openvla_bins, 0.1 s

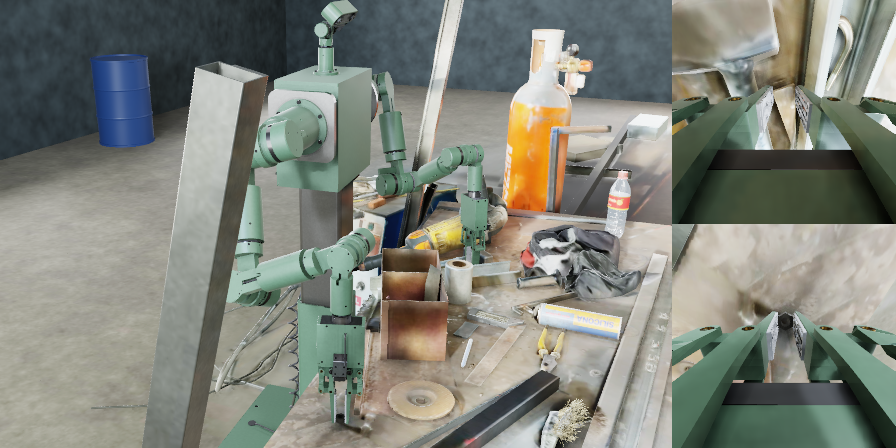R 9 387 1457, -1 94 35, -100 -3 7, 18. L 415 123 2180, 2 96 28, 30 26 -92, 28. Base. Camera 892, 0 -94 -34

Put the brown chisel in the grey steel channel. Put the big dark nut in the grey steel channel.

132 115 126 128 128 128 29 128 121 125 128 128 128 51 128 128 128
